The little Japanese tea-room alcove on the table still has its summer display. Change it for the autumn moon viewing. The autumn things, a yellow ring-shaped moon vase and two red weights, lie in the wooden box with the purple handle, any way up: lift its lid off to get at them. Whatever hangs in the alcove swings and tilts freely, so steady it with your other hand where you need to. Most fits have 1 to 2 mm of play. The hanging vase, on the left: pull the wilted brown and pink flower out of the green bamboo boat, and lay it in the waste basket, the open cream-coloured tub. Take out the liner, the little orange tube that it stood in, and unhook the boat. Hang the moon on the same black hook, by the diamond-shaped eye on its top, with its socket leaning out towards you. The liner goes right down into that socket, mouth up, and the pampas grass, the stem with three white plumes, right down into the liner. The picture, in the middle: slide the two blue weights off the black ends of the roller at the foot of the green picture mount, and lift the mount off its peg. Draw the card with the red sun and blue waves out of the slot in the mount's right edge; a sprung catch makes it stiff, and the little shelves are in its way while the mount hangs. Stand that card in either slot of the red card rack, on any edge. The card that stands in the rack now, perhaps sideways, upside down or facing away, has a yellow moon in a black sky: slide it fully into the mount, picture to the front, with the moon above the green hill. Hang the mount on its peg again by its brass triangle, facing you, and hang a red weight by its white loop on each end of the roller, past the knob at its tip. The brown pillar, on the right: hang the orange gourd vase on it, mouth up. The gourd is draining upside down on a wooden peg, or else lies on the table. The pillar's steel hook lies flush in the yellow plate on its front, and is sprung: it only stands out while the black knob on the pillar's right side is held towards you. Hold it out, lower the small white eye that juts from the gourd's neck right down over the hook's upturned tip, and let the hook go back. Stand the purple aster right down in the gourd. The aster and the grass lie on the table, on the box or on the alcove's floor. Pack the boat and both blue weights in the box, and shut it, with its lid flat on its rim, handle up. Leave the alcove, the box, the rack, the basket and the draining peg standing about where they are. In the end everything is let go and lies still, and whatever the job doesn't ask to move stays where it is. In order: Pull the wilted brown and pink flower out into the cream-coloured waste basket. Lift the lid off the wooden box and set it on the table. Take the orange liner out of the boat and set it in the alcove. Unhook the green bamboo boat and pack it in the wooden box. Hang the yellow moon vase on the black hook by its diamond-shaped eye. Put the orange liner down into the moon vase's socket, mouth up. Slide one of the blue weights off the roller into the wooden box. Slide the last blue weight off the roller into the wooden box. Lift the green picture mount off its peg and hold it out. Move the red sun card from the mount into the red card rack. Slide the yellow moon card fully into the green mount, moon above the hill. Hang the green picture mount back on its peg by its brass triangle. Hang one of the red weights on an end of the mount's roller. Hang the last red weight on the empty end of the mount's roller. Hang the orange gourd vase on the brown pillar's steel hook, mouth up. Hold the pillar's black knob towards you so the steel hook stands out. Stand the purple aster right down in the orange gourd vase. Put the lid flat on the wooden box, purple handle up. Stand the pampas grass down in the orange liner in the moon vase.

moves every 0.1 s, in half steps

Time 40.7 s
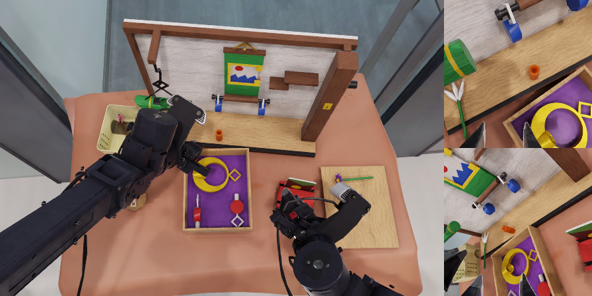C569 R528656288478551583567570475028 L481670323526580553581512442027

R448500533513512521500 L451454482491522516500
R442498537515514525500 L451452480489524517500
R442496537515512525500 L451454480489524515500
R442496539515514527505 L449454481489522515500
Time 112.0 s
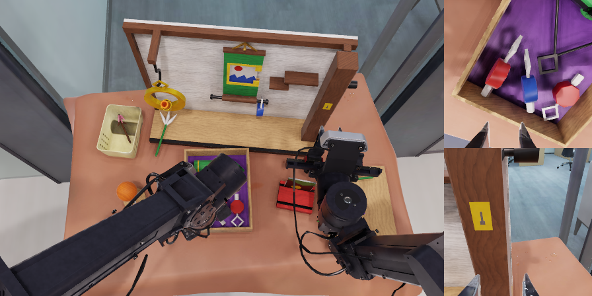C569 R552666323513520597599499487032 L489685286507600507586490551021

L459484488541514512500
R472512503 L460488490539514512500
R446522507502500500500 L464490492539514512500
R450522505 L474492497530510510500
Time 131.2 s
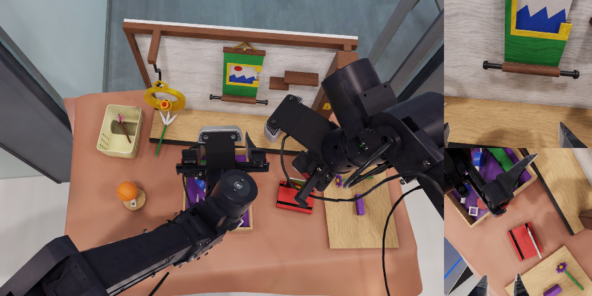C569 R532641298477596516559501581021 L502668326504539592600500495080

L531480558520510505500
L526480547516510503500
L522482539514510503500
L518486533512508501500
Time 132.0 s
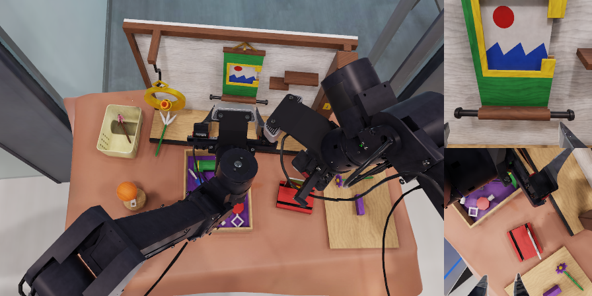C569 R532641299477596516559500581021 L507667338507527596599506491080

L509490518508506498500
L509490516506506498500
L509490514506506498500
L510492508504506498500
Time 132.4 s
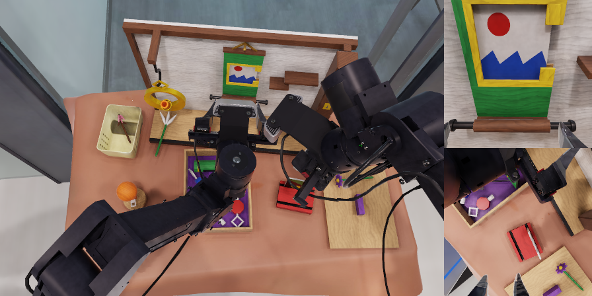C569 R532641299477596516559500581021 L507667341508525597599507490081

L508492504
L506492502
L506492502
L506492502
L504492502
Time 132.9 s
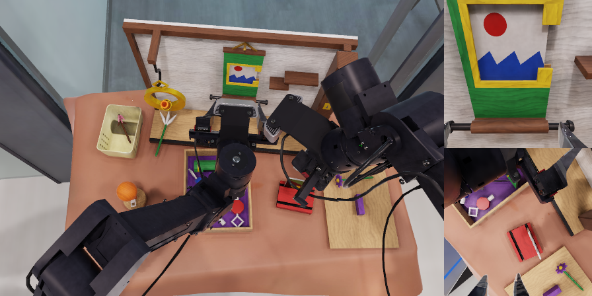C569 R532641299477596516559500581021 L508667341509524597599507489081

L504494502
L502494500
L502496500
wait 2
L501500516
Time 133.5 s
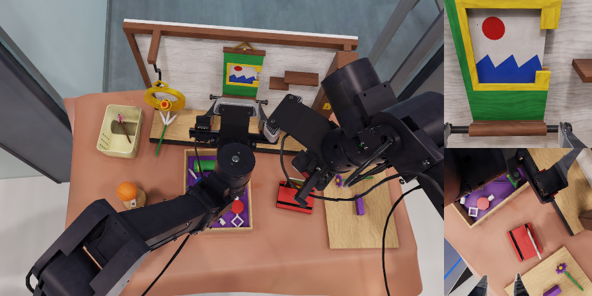C569 R532641299477596516559500581021 L508666341511523597599506488081

L503502528
L501510524
L499516520
L503514518
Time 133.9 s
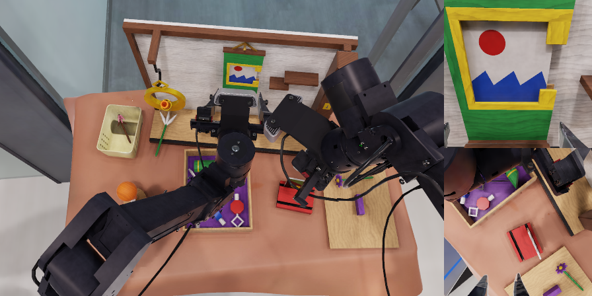C569 R532641299477596516559500581021 L509665346511522597599505488081

L503512514
L501512514
L501512514
L499512510
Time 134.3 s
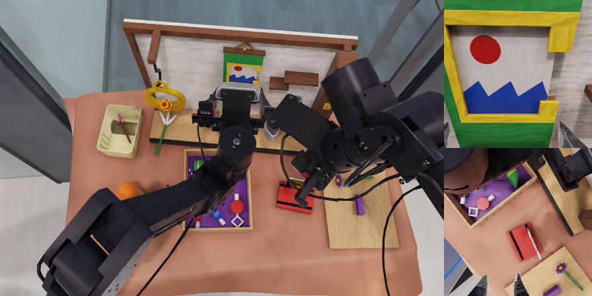C569 R532641299477596516559500581021 L509666349511522597599505488081

L500512506
L500512502498500504460
L500510500498500504460
L498510500498500504460
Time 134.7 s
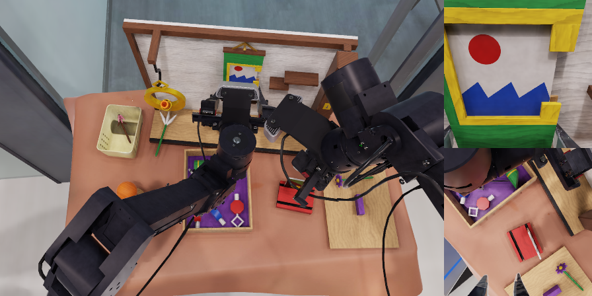C569 R532641299477596516559500581021 L509666350511522597599505488072

L498510500498500502460
L500510500498500502460
L498502498
L498496496
L498496496
L498498496
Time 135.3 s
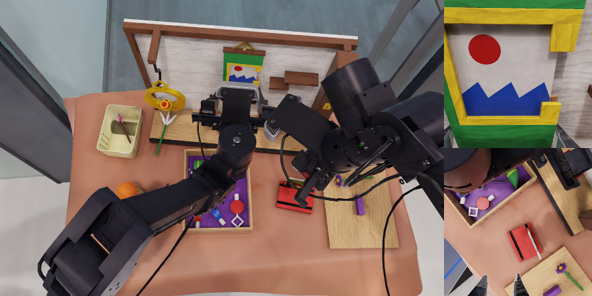C569 R532641299477596516559500581021 L509666349511523597599506488072

hold
hold
hold
hold
hold
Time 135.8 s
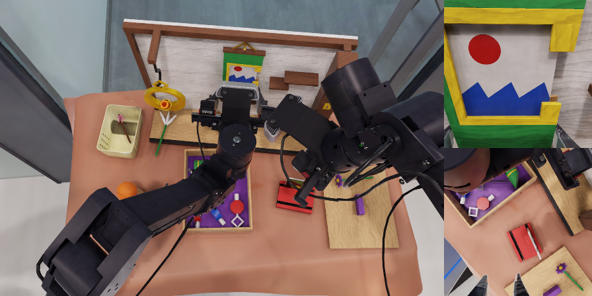C569 R532641299477596516559500581021 L509666349511523597599506488072

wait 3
L502494500
L504492498504500496490
L506488498504500496490
L506484498504500494490
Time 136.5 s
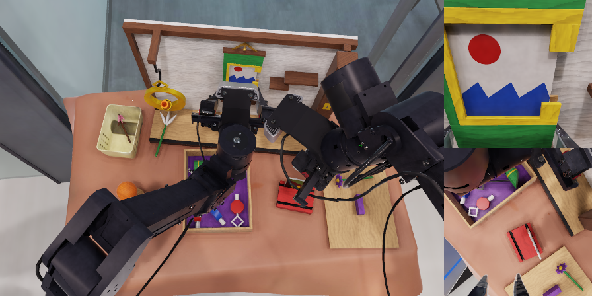C569 R532641299477596516559500581021 L509666349510523597599506488072

L508484498504500492490
L508482498506500492490
L508480496506500492490
L504482494504500494490
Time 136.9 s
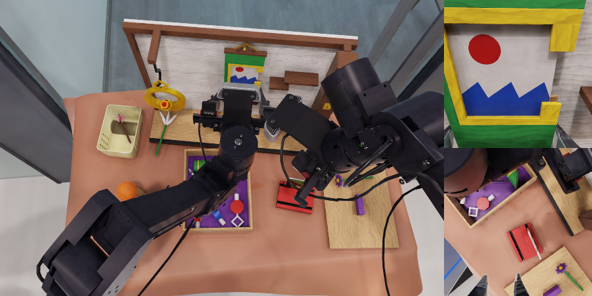C569 R532641299477596516559500581021 L510665348511522597599505488072

L500484492504500494490
L501484490504500494490
L501484488504500494490
L501486486
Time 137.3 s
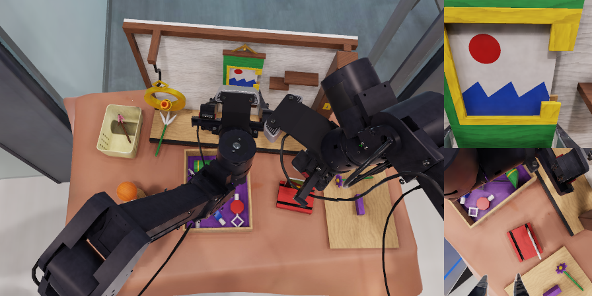C569 R532641299477596516559500581021 L509664346511522597599505487072

L505488488
L503490488
L501490488
L499486490
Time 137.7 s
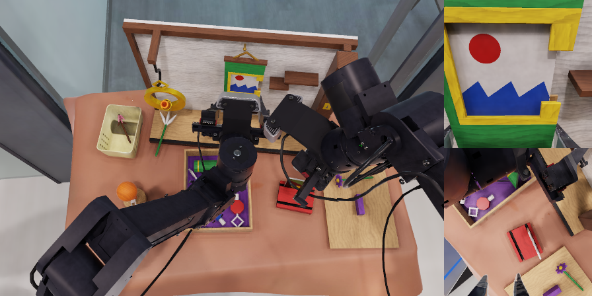C569 R532641299477596516559500581021 L510665343512523597599505486072

L500482496504498494490
L498482502504498494490
L498484504504498494490
L498486504504498496490
L498486504504498496490
L498486504504498494490
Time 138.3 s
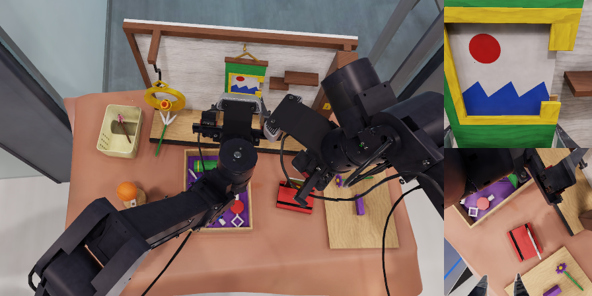C569 R532641299477596516559500581021 L510664343513522597599505486072

L498488504504498496490
L498490504
L498494502
hold
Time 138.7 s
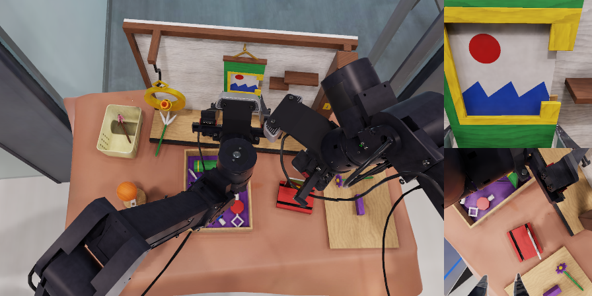C569 R532641299477596516559500581021 L510663343512521597599503487072

hold
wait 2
L489502473497506486490
L479506445495510474490
R472500509504494506500 L471506436494514464490
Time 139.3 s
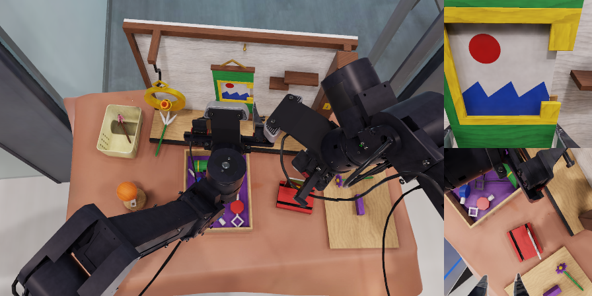C569 R532641299477596516559500581021 L506663338514521597599497486072

R443498517507490510500 L469506438494518462490
R447498515505492510500 L478504461497514474490
R447496517507492510495 L480504469497510476490
R437496521507492512495 L474508463495512476490
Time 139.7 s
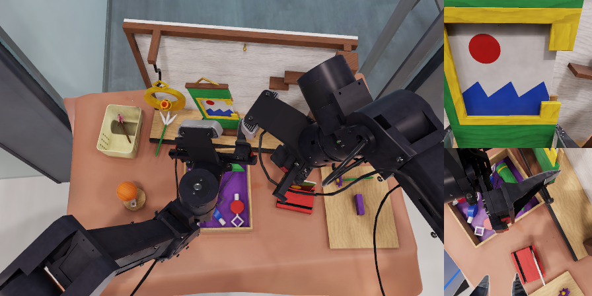C569 R522641302470594519554500584018 L499663328526520595595476479072

R427496522509490514500 L470510460495514476490
R427498522509490516500 L470508462495514474490
R427496524511488517500 L468508462495514474490
R427496524511488515500 L470508462495512474490
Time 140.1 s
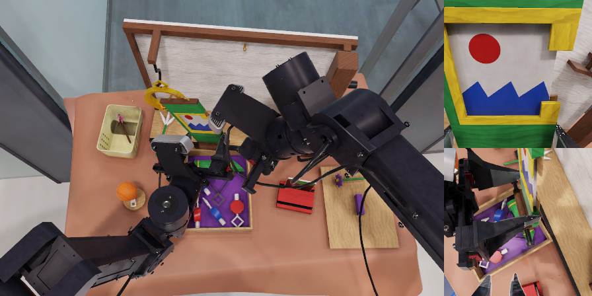C569 R508642306460589521547500588016 L491664321535517592588461474072

R427500524511490515500 L470506464497512474490
R433502523509490514500 L472508467497514476490
R441502519509492512500 L475506471497512480490
R453500516507494510500 L483504475497510484490
